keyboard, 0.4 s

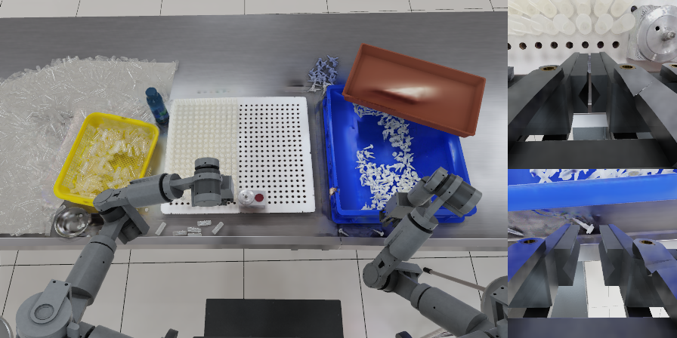R 395 1168 354, 0 100 1, 100 0 -8, 17. L -123 1160 425, 1 99 10, 100 -1 0, 2. Camera 1271, -2 91 42, 100 2 0

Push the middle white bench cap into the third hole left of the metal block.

R> a1 f29 s1 L> x2
